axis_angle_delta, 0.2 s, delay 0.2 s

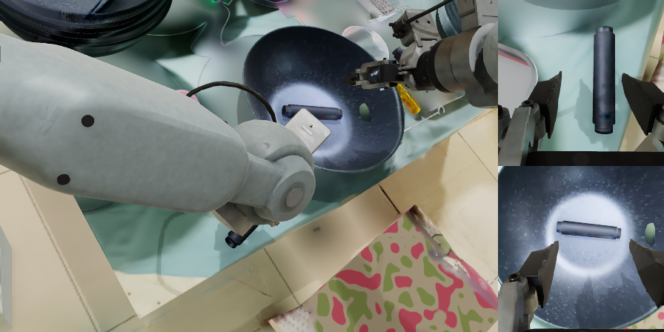R 561 -229 190, 50 4 -87, 9 -100 0, 59. L 409 -56 72, 28 -32 -91, -77 -64 -1, 52. Camera 152 197 701, 42 -33 -84, -15 -94 30

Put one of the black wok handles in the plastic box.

right position: 0.0 0.0 0.0; gripper: 6.0
left position: -1.5 -1.0 0.0; rotation: -0.49 0.62 0.62 0.6; gripper: 5.2
